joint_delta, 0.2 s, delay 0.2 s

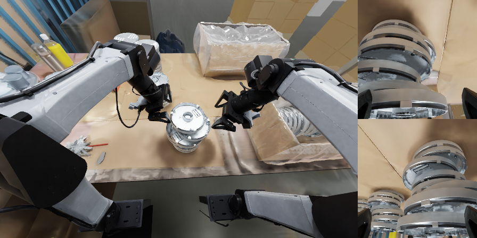R joints -3 86 78 -71 -27 108, 299 -171 178, 19 44 -88, -94 33 -3, 98. L joints -21 108 101 -74 26 -108, 333 18 175, -2 -47 -88, 100 -9 2, 98. Camera 52 2 548, 54 -5 -84, -6 -100 3

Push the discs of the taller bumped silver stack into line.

R498515487496515496500 L496506483501489498500
